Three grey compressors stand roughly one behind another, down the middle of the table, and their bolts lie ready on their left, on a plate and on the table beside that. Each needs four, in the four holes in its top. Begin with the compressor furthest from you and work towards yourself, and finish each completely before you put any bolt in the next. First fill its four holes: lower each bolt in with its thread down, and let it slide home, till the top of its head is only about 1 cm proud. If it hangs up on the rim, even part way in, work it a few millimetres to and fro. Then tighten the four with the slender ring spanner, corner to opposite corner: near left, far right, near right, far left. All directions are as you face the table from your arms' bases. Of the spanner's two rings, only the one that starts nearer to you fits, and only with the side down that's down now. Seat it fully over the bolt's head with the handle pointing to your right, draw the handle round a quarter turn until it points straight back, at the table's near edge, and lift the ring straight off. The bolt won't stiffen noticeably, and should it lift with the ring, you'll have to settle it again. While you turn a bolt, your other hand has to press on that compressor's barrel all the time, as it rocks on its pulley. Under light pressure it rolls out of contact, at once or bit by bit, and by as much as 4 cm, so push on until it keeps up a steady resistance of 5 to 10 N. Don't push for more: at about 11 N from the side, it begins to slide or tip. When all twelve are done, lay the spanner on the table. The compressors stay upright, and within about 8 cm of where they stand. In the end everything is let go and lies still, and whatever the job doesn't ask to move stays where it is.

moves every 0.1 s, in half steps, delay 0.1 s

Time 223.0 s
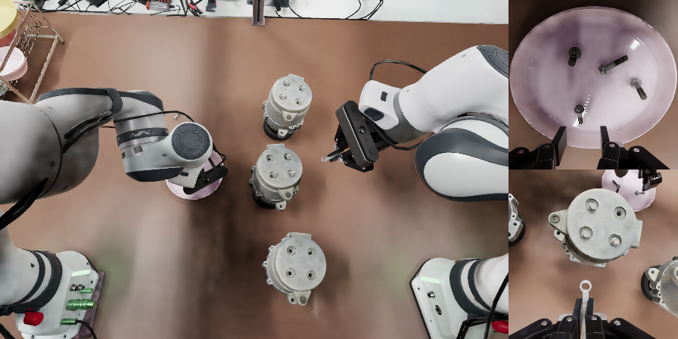C568 R549656318463593503468485593007e653545245 L455700337480593532414499449041e412554258

L509504505
L502502504
L500502500
hold
hold
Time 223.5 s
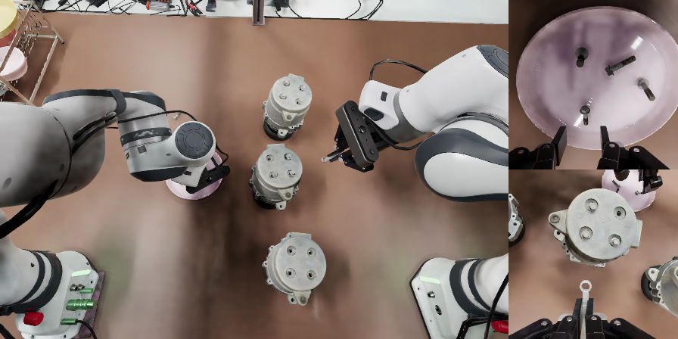C568 R549656318463593503468485593007e653545245 L456700338480593532414500449041e414555258

hold
hold
L501504498500500500486
L502510497500500500486
L501528494500500500489
L501544494
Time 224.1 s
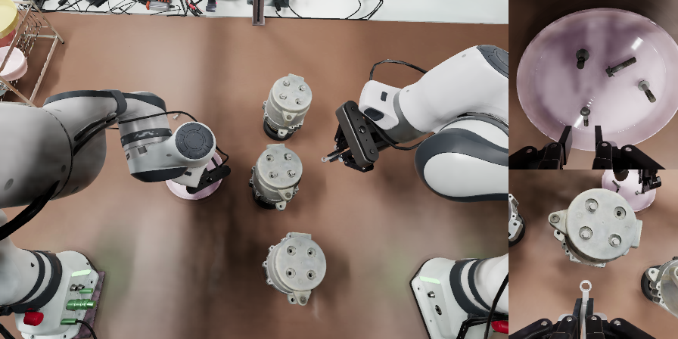C568 R549656318463593503468485593007e653545245 L456701338481593532414500449028e415555258

L500546496
L497542498
L496528502
L500516504
L501506505
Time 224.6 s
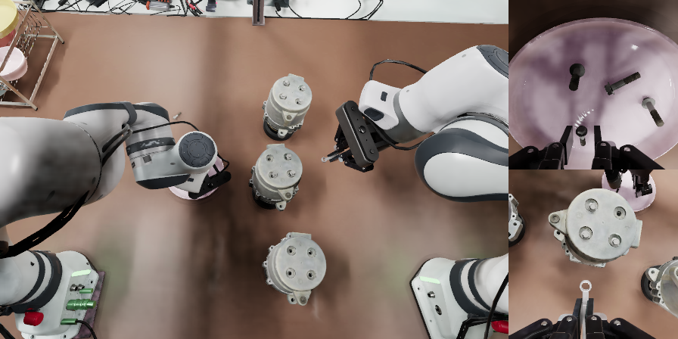C568 R549656318463593503468485593007e653545245 L456708336480593532414499449027e420559258

L502502504
hold
hold
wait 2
L502500501500500500472
L502500501500500500472
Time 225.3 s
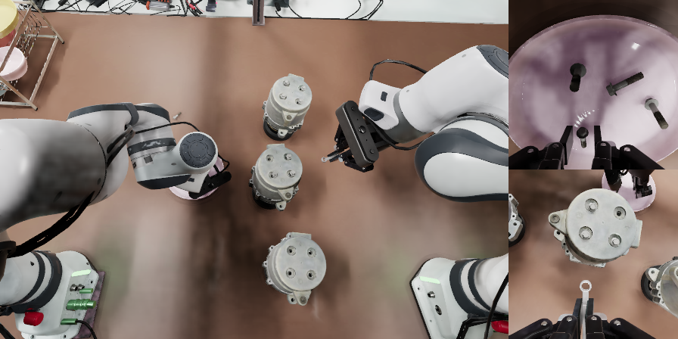C568 R549656318463593503468485593007e653545245 L456708337480593532414499449026e421559258

L500500500500500500475
L500500500500500500485
L500500500500500500487
L500500500500500500487
L500500500500500500487
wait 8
L500488500
L500478500
L501444498497496494490
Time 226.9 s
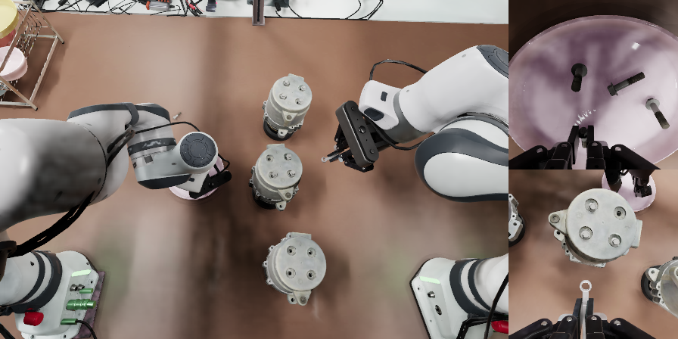C568 R549656318463593503468485593007e653545245 L457708337481593532414500449013e420559258

L499412497494494487490
L499366490487488471490
L496332479477482461490
L493318465466478447490
L492318451457476440490
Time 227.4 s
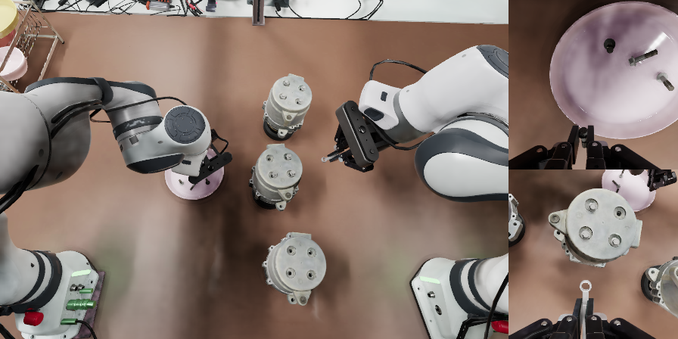C568 R549656318463593503468485593007e653545245 L460691343491595531418510444013e406552260

L499328439448474435490
L507338432445474433490
L527350430442474433490
L547360428438474436490
L580386427436476439490
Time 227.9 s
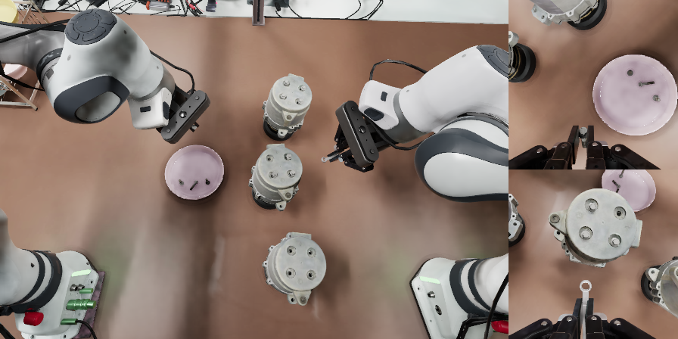C568 R549656318463593503468485593007e653545245 L463659342526596509437524426013e361547272

L607406428434478443490
L634444426431482448490
L650472426430484454490
L665498425430484457490
L670514424431486459490
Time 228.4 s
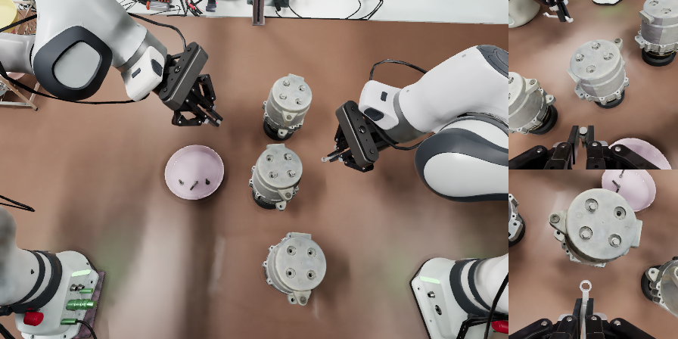C568 R549656318463593503468485593007e653545245 L483643334560578483457514411013e346558287

L654530424438490468490
L637540425444494474490
L602546437455496483490
L573548450463498488490
L544544461474500494490
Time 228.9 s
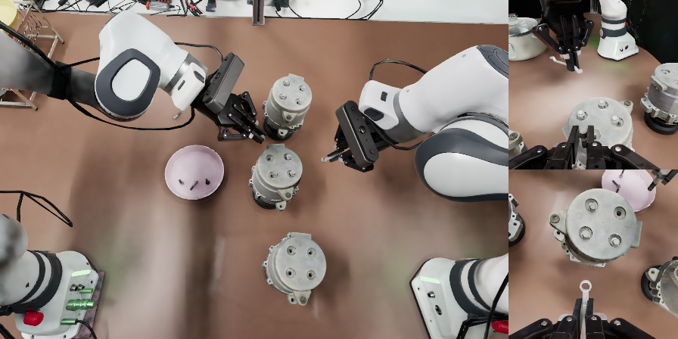C568 R549656318463593503468485593007e653545245 L508646325575558469464498407013e354571308

L528540468480502498490
L518534469486502501490
L516532470490504501490
L514530469492504502490
L512528468492504502490
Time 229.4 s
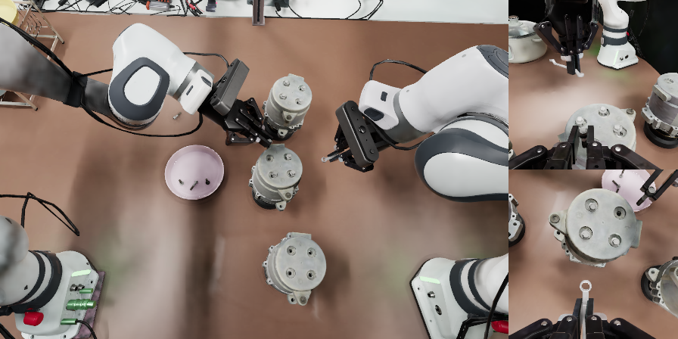C568 R549656318463593503468485593007e653545245 L511649325578554467465493407013e355576313

L512528468492506502490
L512528468492506502490
L510528467492506502490
L510526467492506502490
L510526467494506503490
L510526467494506503490
L510526467494506503490
L510526467494506503490
L510526467494506503490
L511524469494504503490
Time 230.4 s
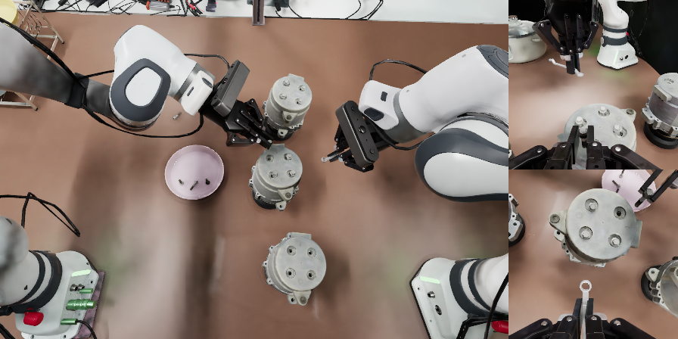C568 R549656318463593503468485593007e653545245 L511650324578553466465492407013e356577314

L506516478494504503490
L502508489
hold
hold
hold
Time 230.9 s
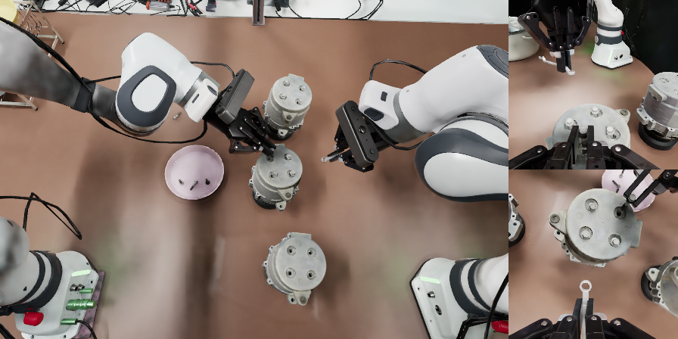C568 R549656318463593503468485593007e653545245 L513653321576553463463490408013e357578315

hold
hold
hold
hold
hold
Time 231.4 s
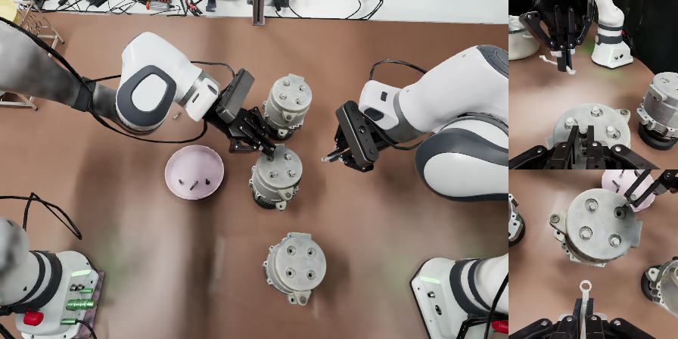C568 R549656318463593503468485593007e653545245 L512653321576553463463489408013e357579315

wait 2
L500502500
L502504501
L502508501
L503512499
L504514498
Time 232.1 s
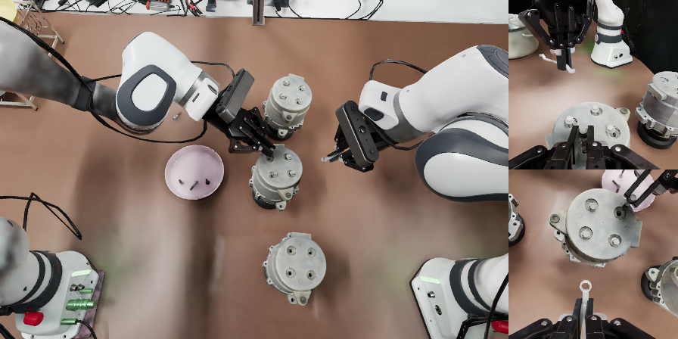C568 R549656318463593503468485593007e653545245 L512653321576554463463488408013e357579316

L505514496
L506514497
L506512497
L505512499
L505512499
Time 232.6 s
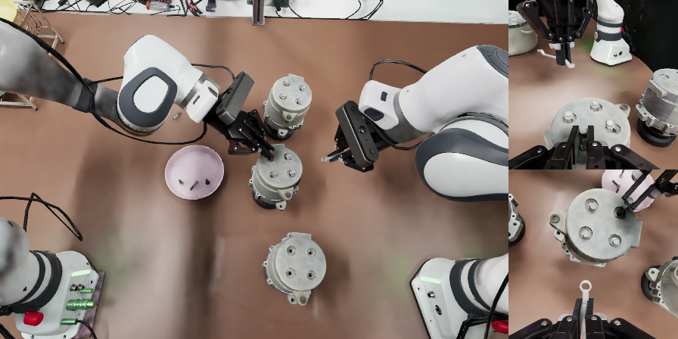C568 R549656318463593503468485593007e653545245 L512656321575554462463487408013e357580316

L505514499
L504518498
L504520498
L504524498
L504524498
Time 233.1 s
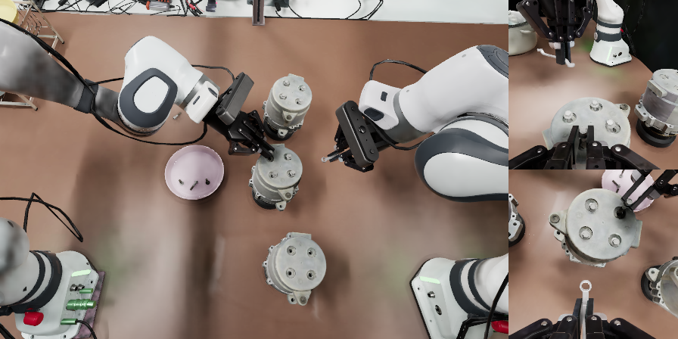C568 R549656318463593503468485593007e653545245 L512656321576553462463487408013e357581317

L502524497
L502524497505500499490
L502524497505500499490
L502524497507500500490
L502524497507500500490
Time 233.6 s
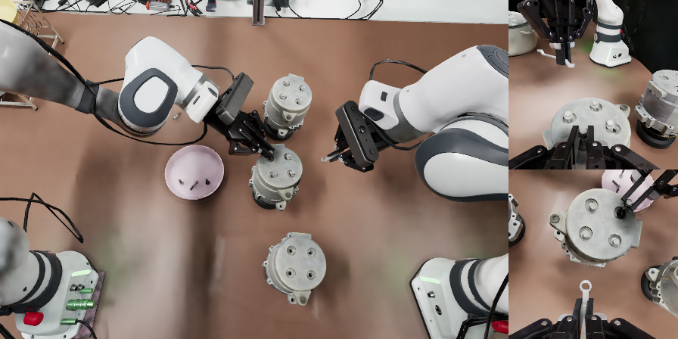C568 R549656318463593503468485593007e653545245 L512656321576552461463486408013e357582317

L502524497507500500490
L502524497507498500490
L501524498507498500490
L501524498507498500490
L499524497507500500490
L499524497507500500490
L506514497
L513504498
L513504501
L512504507
L510504503
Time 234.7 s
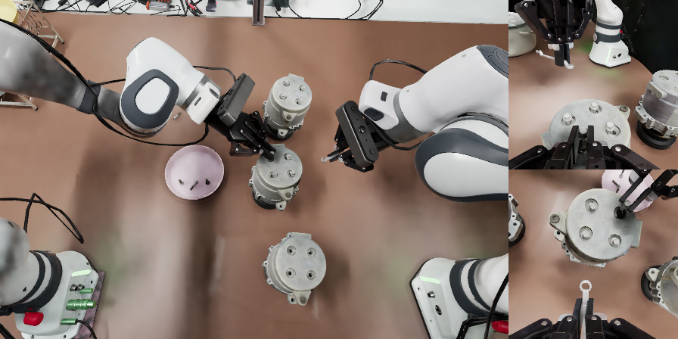C568 R549656318463593503468485593007e653545245 L513656320576552461462487408013e358582318

L508504498
L504508498
L501510503
L496514502
L492516502
L492518502
L492522502
L492522502
L492524502
L492524502
L492524502
L492524502
L492524502
L492524502
L492524502
L492522502
L492522502
L487512506
L484502511
L481502512
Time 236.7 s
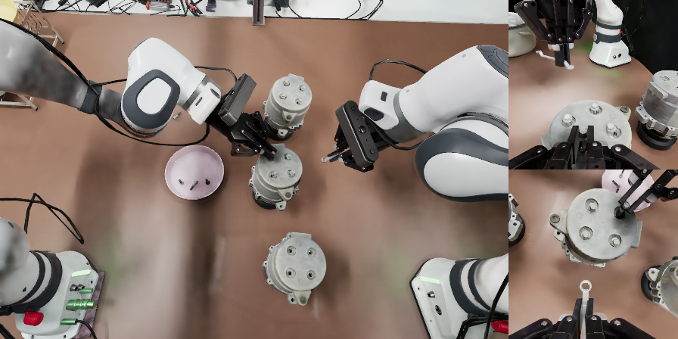C568 R549656318463593503468485593007e653545245 L513656320576552461462487408013e358582318

L482502510
L483502497
L484502488
L489502480
L494502475
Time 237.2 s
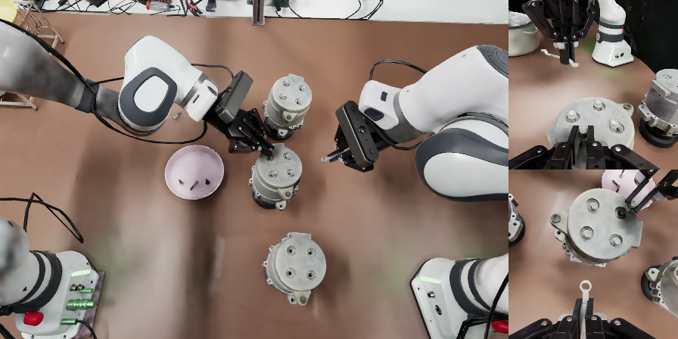C568 R549656318463593503468485593007e653545245 L512656322576553462463487408013e357582317

L496502486
L500504500
L506504506
L513504510
L508504514
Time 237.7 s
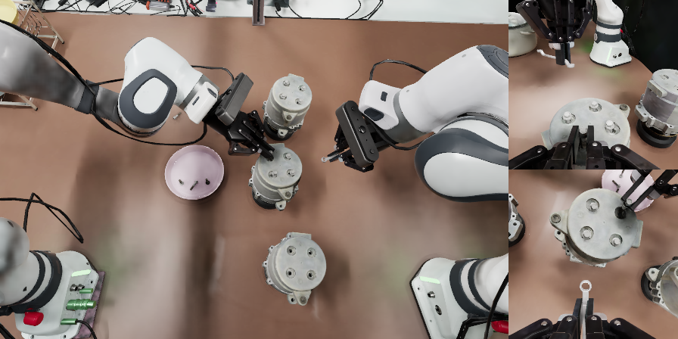C568 R549656318463593503468485593007e653545245 L512656321576552462463487408013e357582317

L502504513
L494504506
L489502498
L491506495
L495508492
L497512489
L501516487
L499518486
L499522486
L499522486
L498524487
L498524487
L498524487
L498524487
L498524487
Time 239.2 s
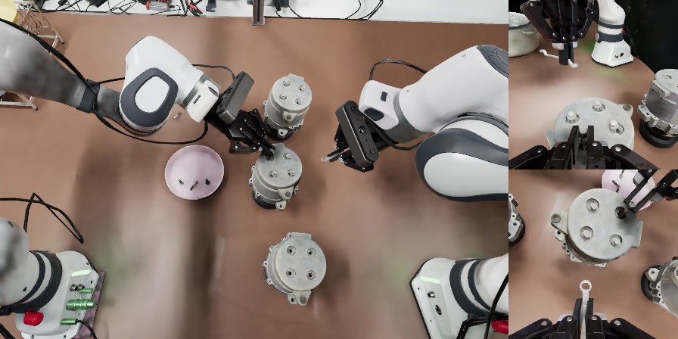C568 R549656318463593503468485593007e653545245 L512656322576553462463488408013e357582318

L498522487
L497524489
L496524491
L497518494
L500506500
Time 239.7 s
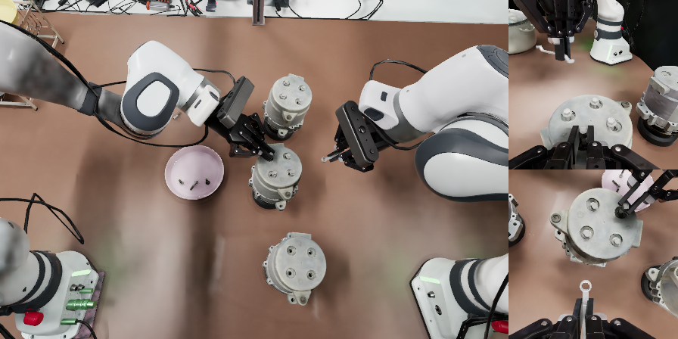C568 R549656318463593503468485593007e653545245 L512659320576553462463487408013e358582318

hold
hold
L500498500504498498514
L500498500504498498514
L500498500504498498514
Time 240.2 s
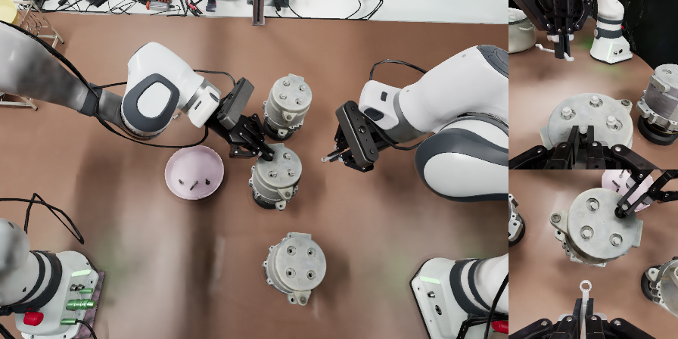C568 R549656318463593503468485593007e653545245 L512659320576553462463487408017e358582318

L501498503504498498506
L501496503
L500496504
L501496503
L500496504
L500496504
L500496504
L500496504
L497490505
L491482507
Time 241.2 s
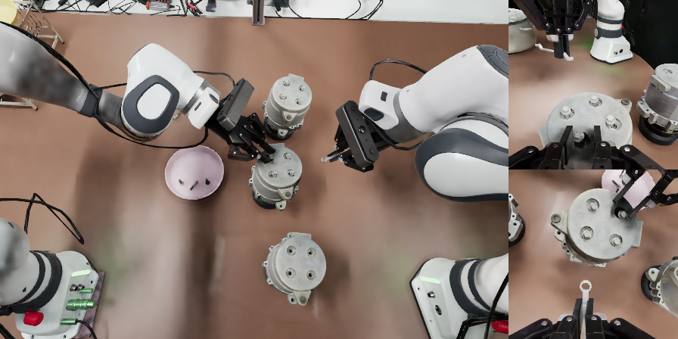C568 R549656318463593503468485593007e653545245 L512659320576553463463488408027e358582318

L480464511
L465446516500498496500
L430436524500494488500
L398436528499490481500
L386490509499486474500
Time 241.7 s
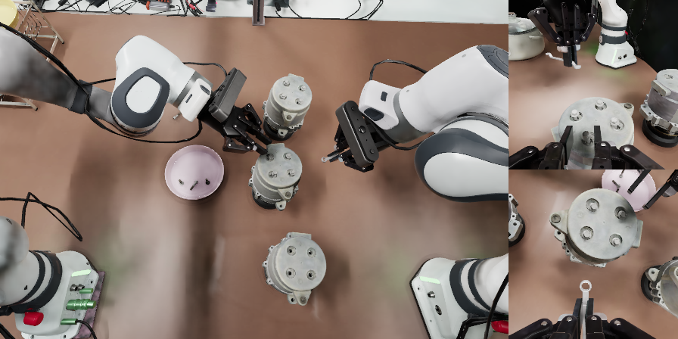C568 R549656318463593503468485593007e653545245 L508653324579551466466491406027e351583316

L388540490499484467500
L427584462498482460500
L467604441497482454500
L512588435496486456500
L543566442496488460500
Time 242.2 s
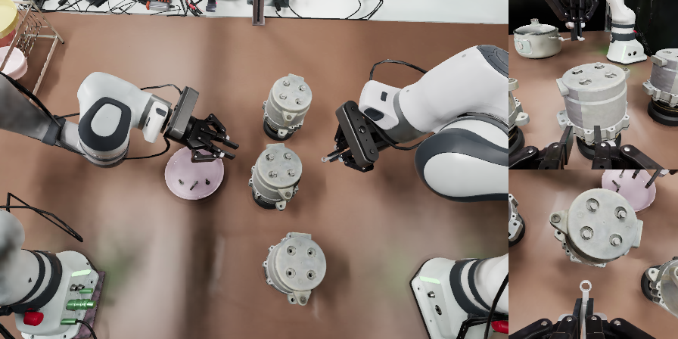C568 R549656318463593503468485593007e653545245 L489668324588541477476498403027e332598314

L557532462495492469500
L561512480497494477500
L550498494499496486500
L538496506500496493500
L527494509
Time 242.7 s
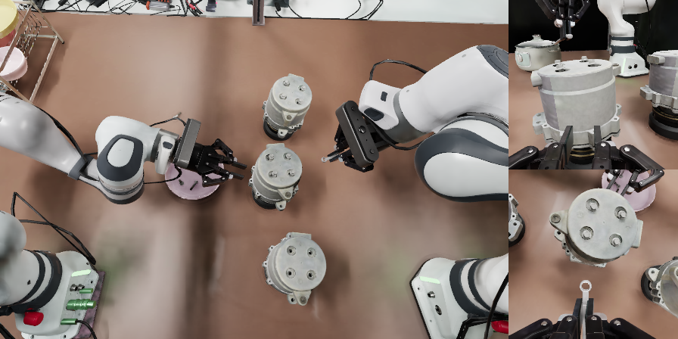C568 R549656318463593503468485593007e653545245 L496676316594527480479499402027e332623320

L520496509
L516496509
L514494508
L512494507
L510494506
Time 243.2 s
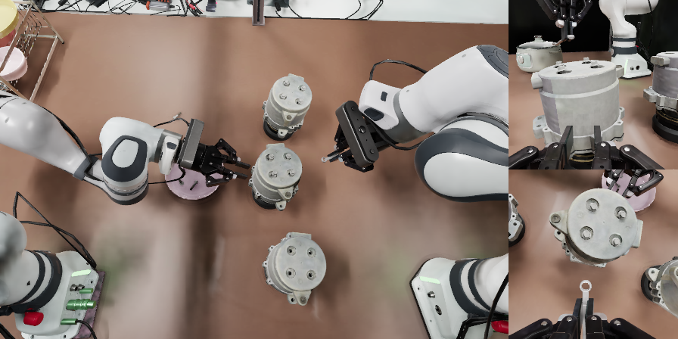C568 R549656318463593503468485593007e653545245 L498677316594526481480499402027e334625322

L510494506
L510494506
L510494506
L510494506
L510494506
L510494503
L506494501
L503494502
L502494501
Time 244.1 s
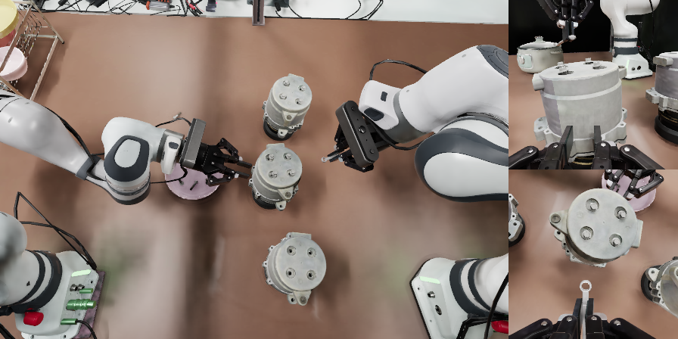C568 R549656318463593503468485593007e653545245 L499677317595526481480499402027e335626322

L501494503
L501494503
L501494503
L501494503
L502494501
L500494500
L503494499
L507496500
L510496499
L514496499
L514496499
L513496501
L520496502
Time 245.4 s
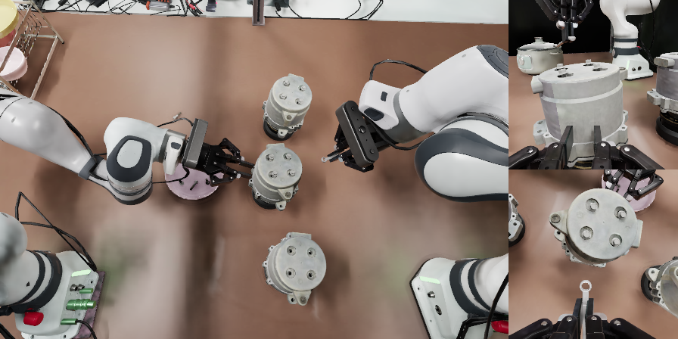C568 R549656318463593503468485593007e653545245 L501676317595526481480500402027e336626323

L524496503
L523496500
L521494501
L515494497
L512494500
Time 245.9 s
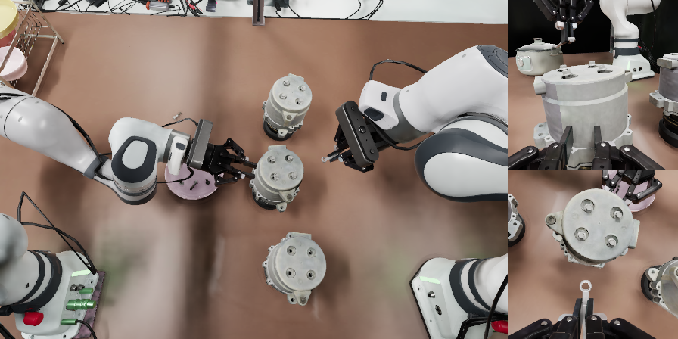C568 R549656318463593503468485593007e653545245 L503676316595526481480501402027e339626324

L511492502
L512492500
L512492500
L512490500
L512490500
L510490499
L510490499
L510490499
L510490499
L510490499
L510490499
L510490499
L510490499
L510490499
L510490499
L510490499
L510490499
L510490499
L510490499
L510490499
R492500498 L510490499
R485500494498502499493 L510490499
R464498486496508495493 L507490500
R443498478493516489493 L507490500
R412498469487528479493 L507490500
R390502463482538468493 L507490500
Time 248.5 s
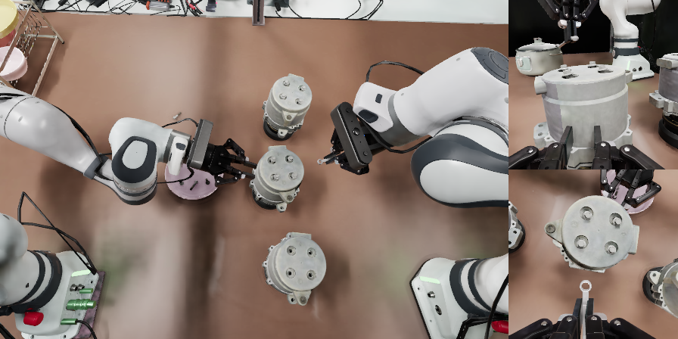C568 R545655316465593503472486595007e650545245 L503676316595526481480501402027e339626324

R391508468481538466493 L507490500
R399512478484534465493 L507490500
R425518493488526472493 L507490500
R445518503492520479493 L507490500
R465516507494514483493 L507490500
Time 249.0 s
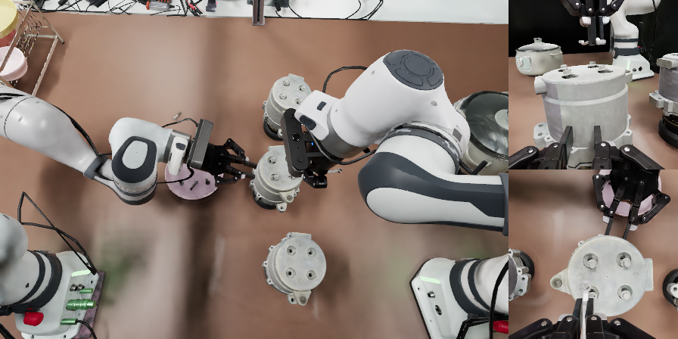C568 R527655307479598499490498599007e635543249 L503676316595526481480501402027e339626324

R480512507496510486493 L507490500
R489508507497506489493 L507490500
R494508506498504492493 L507490500
R500506504498502492493 L507490500
R502504504500502493493 L507490500
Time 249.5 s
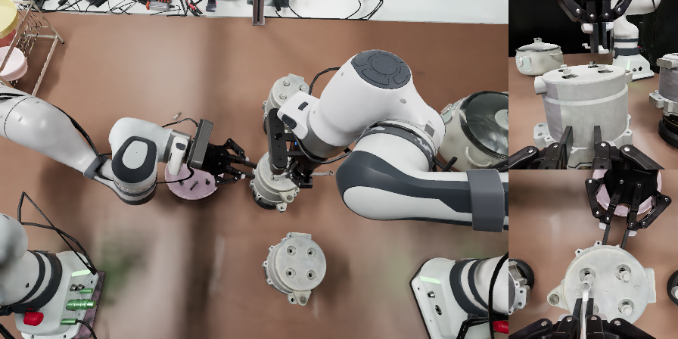C568 R523657308482598498494501600007e629544252 L503676316595526481480501402027e339626324

R502504504500502493493 L507490500
R502502504500502493493 L507490500
R502502504500502493493 L507490500
R504502505500502493493 L507490500
R504504505500502493493 L507490500
R504504505500500493493 L507490500
R504504505500500493493 L507490500
R502504504500500493493 L507490500
R502502504500500493493 L507490500
R502502504500500493493 L507490500
R504502505500500493493 L505490499
R504502505500500493493 L505490499
R504504505500500493493 L505490499
R504504505500500493493 L505490499
R504504505500500493493 L505490499
R504504505500500493493 L505490499
R504502505500500493493 L505490499
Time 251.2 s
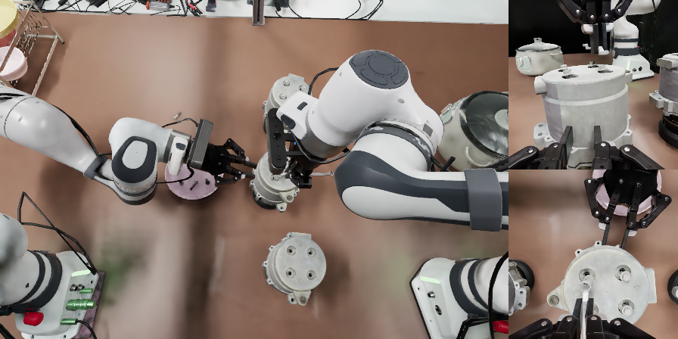C568 R523657308483598498495501600007e628544252 L503676316595526481480501402027e339626324

R502502504 L505490499
L505490499
L505490499
L505490499
L505490499
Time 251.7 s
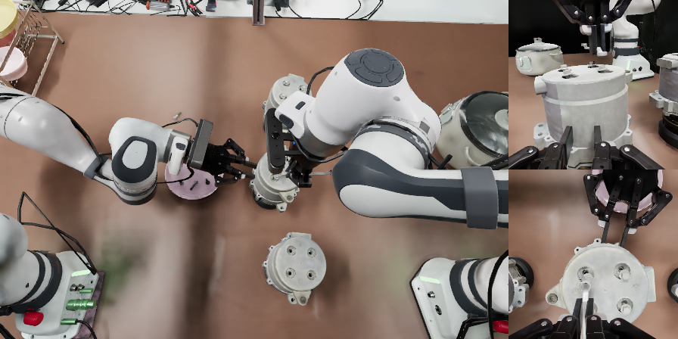C568 R523657308485599498495501600007e627544253 L503676316595526481480501402027e339626324

L505490499
L505490499
L505490499
L504490500
L504490500
L504490500
R496506500 L504490500
R493510500 L504490500
R489516503 L504490500
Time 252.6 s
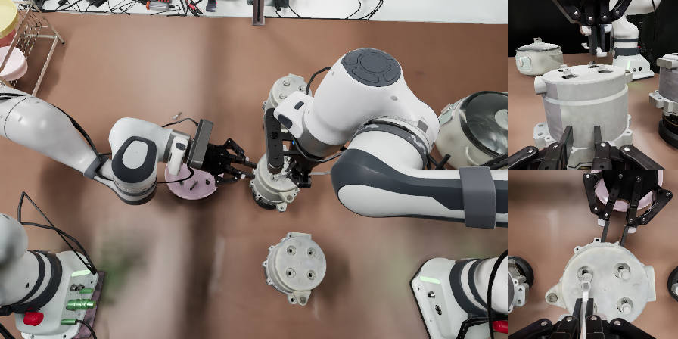C568 R523657308486599498495501600007e627544253 L503676316595526481480501402027e339626324

R488518505 L504490500
R485520505 L504490500
R484518507 L504490500
R487512506 L504490500
R487508506 L504490500
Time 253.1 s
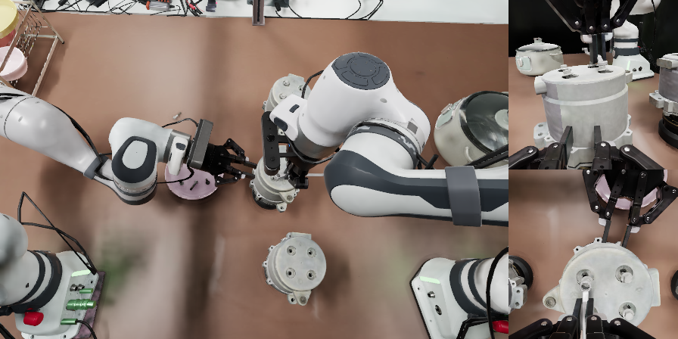C568 R522660308487599497495502600007e624544254 L503676316595526481480501402027e339626324

R491508504 L504490500
R491508504 L504490500
R491504504 L504490500
R491502504504502505493 L504490500
R491502504504502505493 L503490499
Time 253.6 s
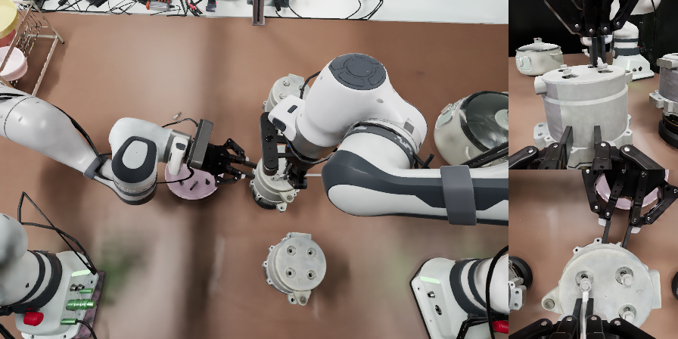C568 R522661308488599497495503600007e624544255 L503676316595526481480501402027e339626324

R492502505504502505493 L503490499
R492502505 L503490499
R492502505 L503490499
R492502505 L503490499
R492502505 L503490499
